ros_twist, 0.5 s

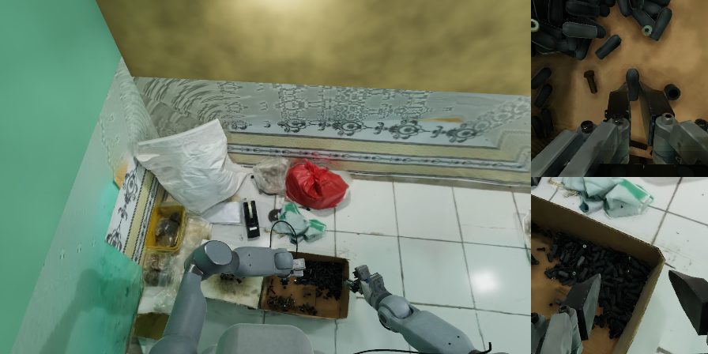R 396 -311 222, 58 27 -77, 42 -91 0, 59. L 402 -66 22, 1 -10 -99, -99 -14 0, 10. Camera 53 -2 1568, 49 3 -87, 5 -100 0

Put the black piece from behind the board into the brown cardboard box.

right_twist: {linear: {x: 0.000, y: 0.000, z: 0.000}, angular: {x: 0.00, y: 0.00, z: 0.00}}
right_gripper: {position: 0.060}
left_twist: {linear: {x: 0.000, y: -0.002, z: 0.006}, angular: {x: 0.00, y: 0.00, z: 0.00}}
left_gripper: {position: 0.022}
